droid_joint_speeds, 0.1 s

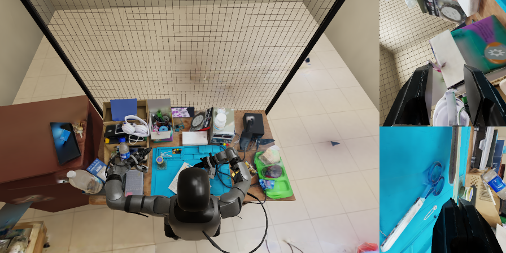R joints -57 -38 40 30 -67 -80 -9, 232 -6 61, -20 86 -46, -10 45 89, 2. L joints -14 99 -29 14 46 -37 50, 297 237 151, 69 -70 -18, 15 39 -91, 30. Camera -120 36 1118, 50 -1 -86, 1 -100 2

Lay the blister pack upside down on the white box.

[-0.06, -0.04, -0.09, 0.11, -0.22, -0.22, -0.86, 1.00, 0.00, 0.00, 0.00, 0.00, 0.00, 0.00, 0.00, 0.62]
